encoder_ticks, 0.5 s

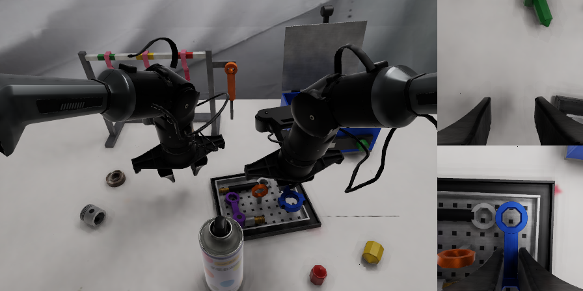R joints 30 109 -71 -10 41 26, 368 -112 58, 26 5 -97, 19 -98 0, 12. L joints -34 124 -91 12 53 -59, 402 84 57, 25 8 -97, 34 -94 1, 38. Camera 16 -12 480, 73 4 -68, 1 -100 -5
2388,3289,1240,1929,2518,2347,12,1656,3462,1016,2185,2653,1372,38

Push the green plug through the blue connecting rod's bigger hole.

2388,3289,1241,1929,2518,2347,0,1645,3514,935,2256,2675,1276,40
